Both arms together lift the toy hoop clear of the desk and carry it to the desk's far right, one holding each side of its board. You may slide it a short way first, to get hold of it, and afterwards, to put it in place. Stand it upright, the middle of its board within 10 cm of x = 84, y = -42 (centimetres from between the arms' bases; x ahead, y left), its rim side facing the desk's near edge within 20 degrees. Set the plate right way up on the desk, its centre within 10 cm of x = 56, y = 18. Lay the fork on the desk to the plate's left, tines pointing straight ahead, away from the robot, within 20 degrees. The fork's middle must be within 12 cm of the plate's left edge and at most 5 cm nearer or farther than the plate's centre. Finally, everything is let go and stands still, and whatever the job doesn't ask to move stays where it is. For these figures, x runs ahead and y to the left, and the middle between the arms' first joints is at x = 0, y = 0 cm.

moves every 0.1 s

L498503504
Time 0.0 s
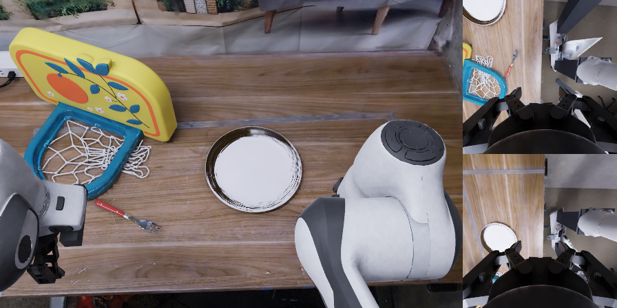C561 R552686311498600500503500400085e559602192 L428688306498600497506497400085e434601190

L495505508500502500500
L489512517500504500500
L482518526500506500500
L476524533500508500500
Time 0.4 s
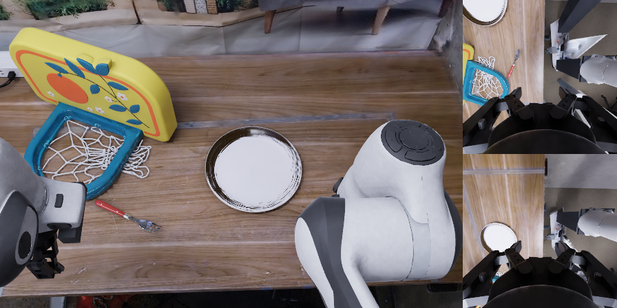C561 R552686311498600500503500400085e559602192 L426691310499600499503499400085e434600194

L473528538499508500500
L472529540498509500500
L471529541498509501500
L471529541498509501500
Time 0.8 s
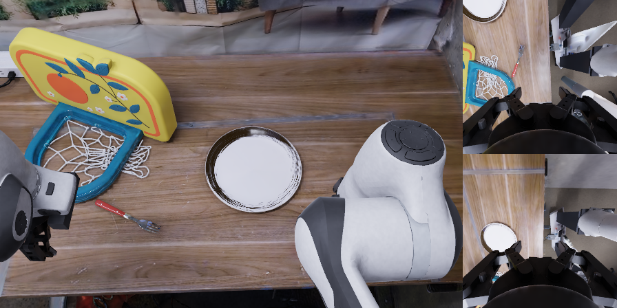C561 R552686311498600500503500400085e559602192 L419698320500600500495500400085e432595207

L471529541499509501500
L471529541499509501500
L471529541499510501500
L471529541499510501500
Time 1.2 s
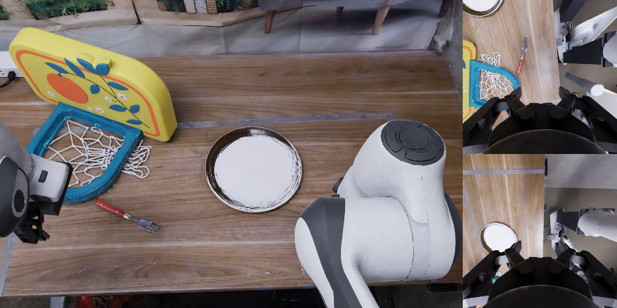C561 R552686311498600500503500400085e559602192 L412705330500600500487500401085e430593222

L471529541499510501500
L471529541499509501500
L472529542499509500500
L473530542499509500500
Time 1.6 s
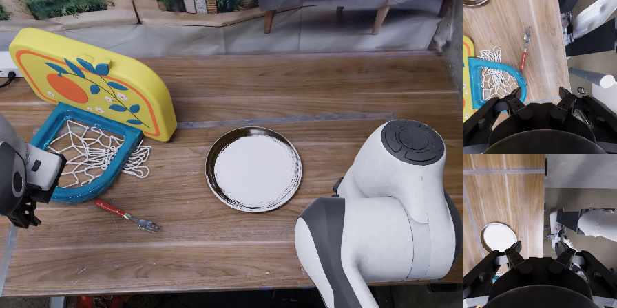C561 R552686311498600500503500400085e559602192 L404712340499600500479500402085e428594237

L474530542499509499500
L475531542499509498500
L475531543500509498500
L475532543500508498500
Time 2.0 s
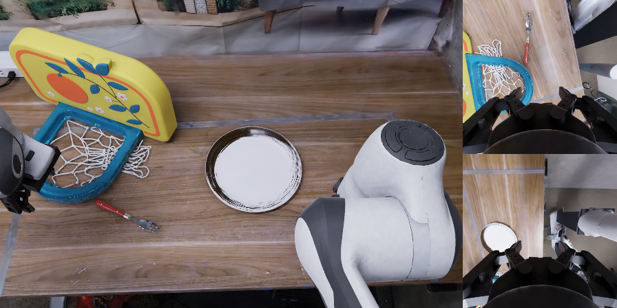C561 R552686311498600500503500400085e559602192 L397719350499600500470499405085e426598251

L475532542500508499500
L478535538500507499500
L481535533500505499500
L486530526500504499500
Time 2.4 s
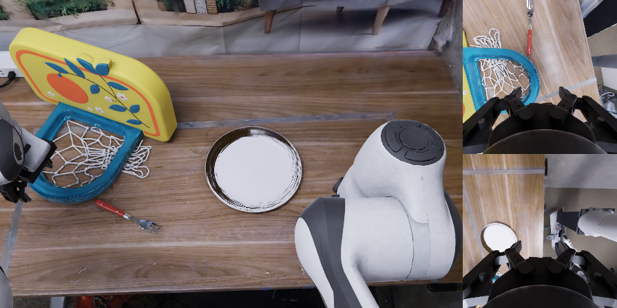C561 R552686311498600500503500400085e559602192 L390727359499600499464499407085e424603263

L490528520
L493524516
L495522513
L496520511
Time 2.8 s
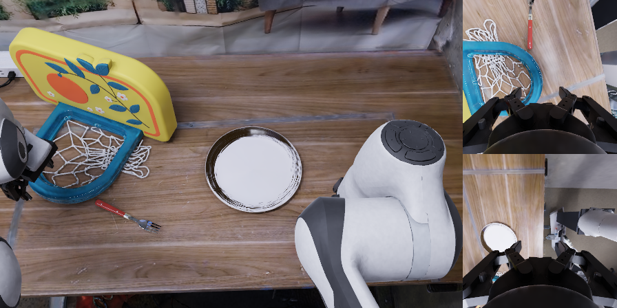C561 R552686311498600500503500400085e559602192 L388733362498600499463498407085e423607269

L497517510
L498514509
L499513508
L499513508
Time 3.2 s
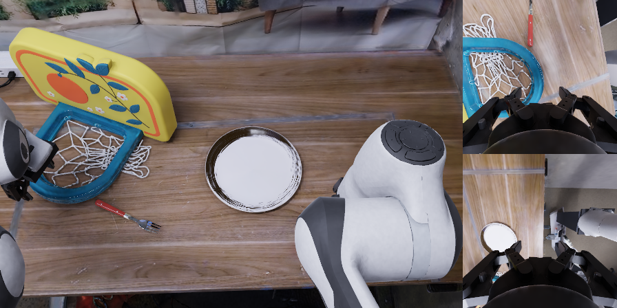C561 R552686311498600500503500400085e559602192 L387736363498600499463498407085e422608271

L499514508
L499513507
L500511506
L500508506
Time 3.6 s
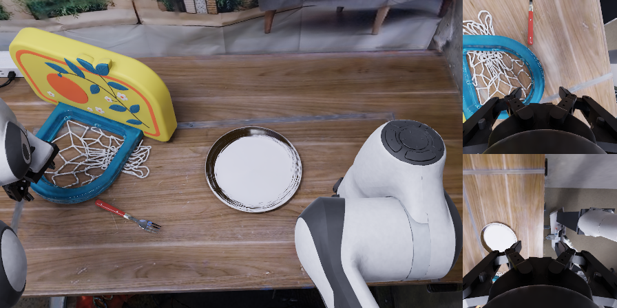C561 R552686311498600500503500400085e559602192 L386739364498600499463498407085e422610273

L501506505
L501505505
L500505504
L500504502
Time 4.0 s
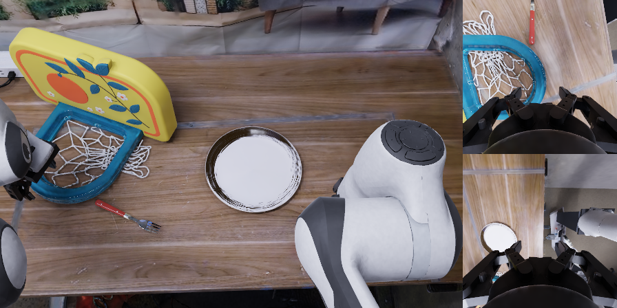C561 R552686311498600500503500400085e559602192 L386740365499600499463499407085e421610274

L500502501
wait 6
L500504498
L500509497
L499519496
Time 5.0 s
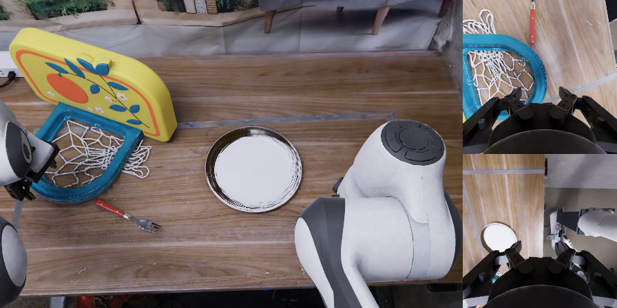C561 R552686311498600500503500400085e559602192 L386741365500600500463500407085e421611275

L498529494500501500500
L499535494
L499537494
L500530495
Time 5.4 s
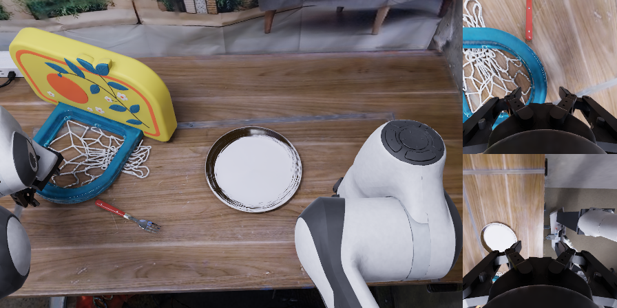C561 R552686311498600500503500400085e559602192 L386750364500600499462499408085e420614278

L501523497
L501512498
L501505499
L500501499501500500460
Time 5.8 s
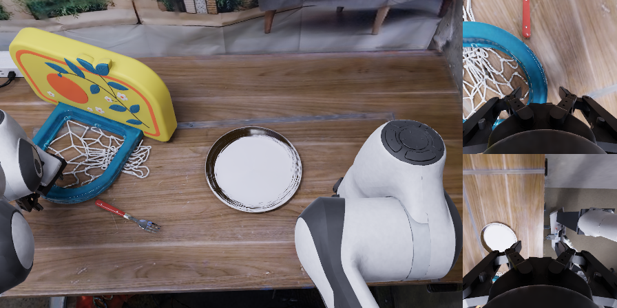C561 R552686311498600500503500400085e559602192 L386754364500600499462499408083e419616281

L500500499501500500460
L500500499500500499460
L501500498500500499460
L501500498500500500460
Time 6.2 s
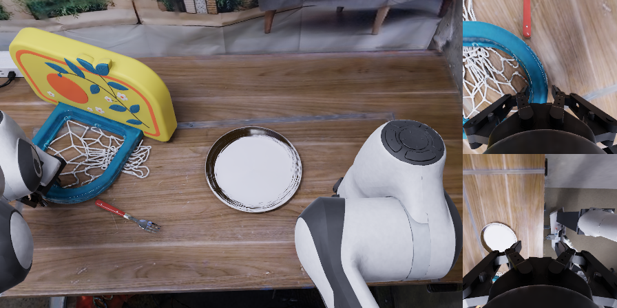C561 R552686311498600500503500400085e559602192 L386754364500600500462500408048e419616281

L501500498500500500460
L501500498500500500460
L500501497499500500465
L500501497499500500465
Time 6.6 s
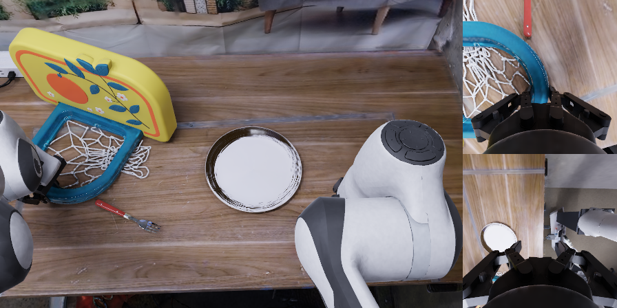C561 R552686311498600500503500400085e559602192 L386754364500600500462500408035e419616281

L500501497499500500465
L500501497
L500501497
L500501497
L500501497
L501498497
L501496497
L506492498499499500490
L511489500499498500490
L522488503499495500490
L532488506499492500490
L540488508500491500490
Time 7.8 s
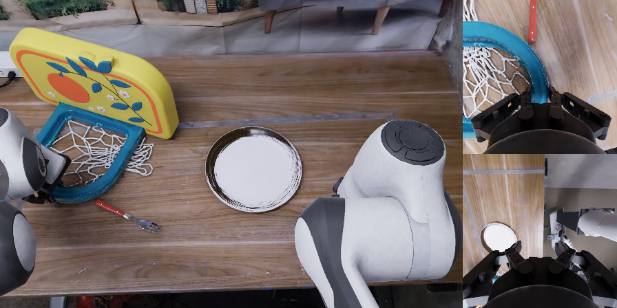C561 R552686311498600500503500400085e559602192 L390753365501600500466500406035e421616280

L544488510500491500490
L545489508500491501490
L544490507500490501490
L543490504500490501490
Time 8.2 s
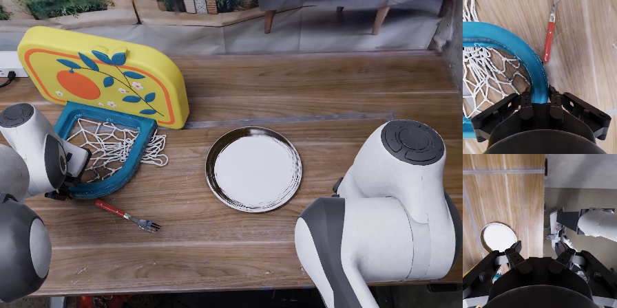C561 R552686311498600500503500400085e559602192 L403753367501600499475499403035e425615280

L541491503500491501490
L540491500501491501490
L540491498501491501490
L541492495501491501490
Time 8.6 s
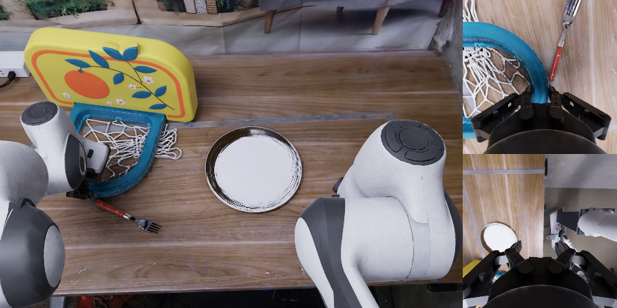C561 R552686311498600500503500400085e559602192 L414752367501600499484499401035e430614280

L541492494501491501490
L540493491501490501490
L539493489502490501490
L537494486502490501490
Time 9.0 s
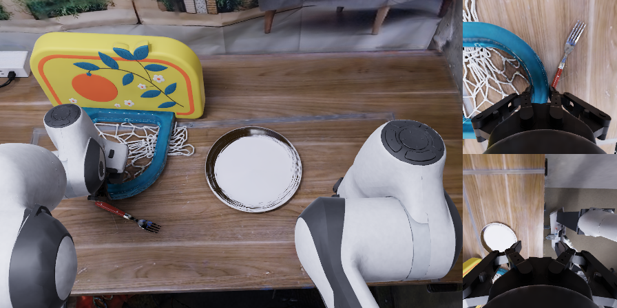C561 R552686311498600500503500400085e559602192 L426752364501600498493498400035e434613278

L537493484502490501490
L536493483501490501490
L534493483501491501490
L526493487501493501490
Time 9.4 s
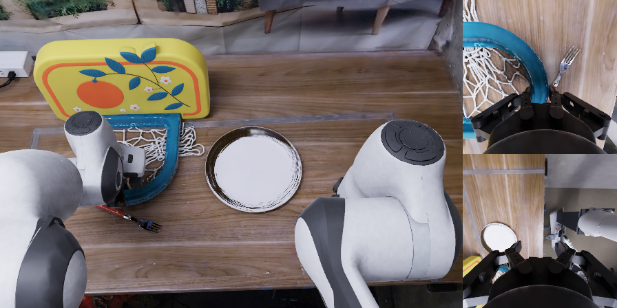C561 R552686311498600500503500400085e559602192 L436752360501600498502498400035e438611275

L522494489502494501490
L519495490502495501490
L517495492502495501490
L516495493502495501490
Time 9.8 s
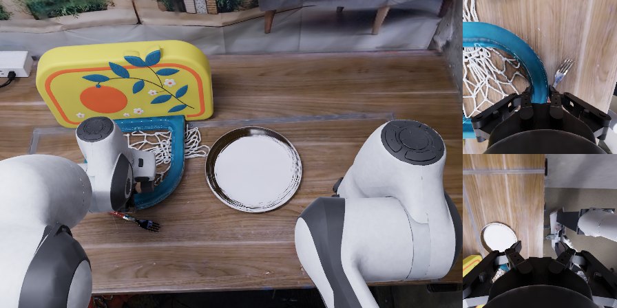C561 R552686311498600500503500400085e559602192 L441752357501600499507499400035e440610274

L512494495501496501490
L510496497501497501490
L508498498
L508500497501498501490
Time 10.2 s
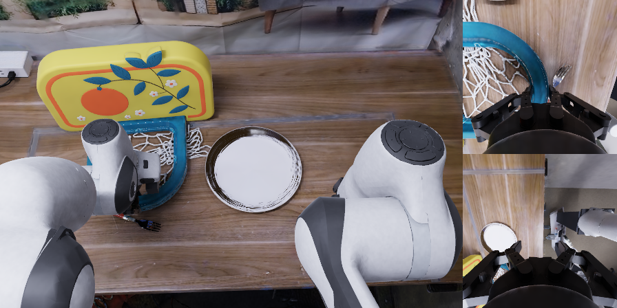C561 R552686311498600500503500400085e559602192 L444752356501600499509499400035e441609273

L508501497
L507502498
L506504499
L505503499
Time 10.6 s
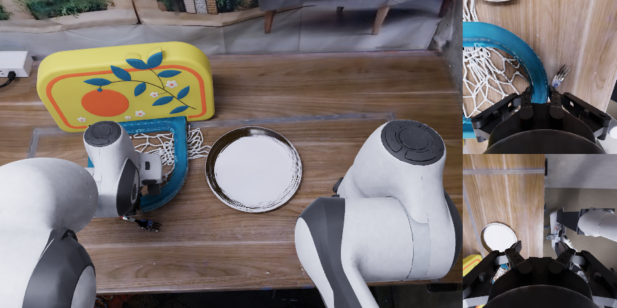C561 R552686311498600500503500400085e559602192 L444753355501600499510499400035e441609273

L505503500
L504503500
L504502500
L504502500
L504502500
L504502500
